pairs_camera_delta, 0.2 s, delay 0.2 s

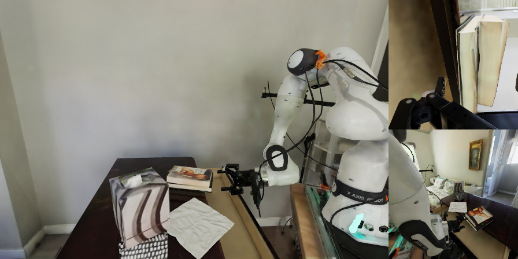R 119 245 905, -95 16 26, -22 -95 -21, 88. Camera 513, 4 -96 -27

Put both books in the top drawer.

position x=-45 y=+3 z=+8 rotation rx=+0.7 ry=+0.4 rz=+2.0 grip=+1
